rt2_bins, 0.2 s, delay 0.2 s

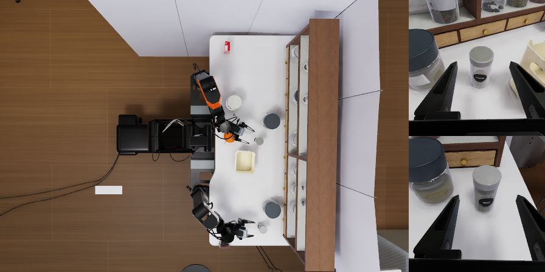R 296 -495 104, 95 -9 -29, -9 -100 2, 65. L 269 7 124, 90 -39 -20, -39 -92 0, 66. Camera 10 55 2001, 1 -3 -100, 100 2 1

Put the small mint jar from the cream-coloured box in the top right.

0 128 128 128 128 128 128 76 127 128 129 128 128 128 76
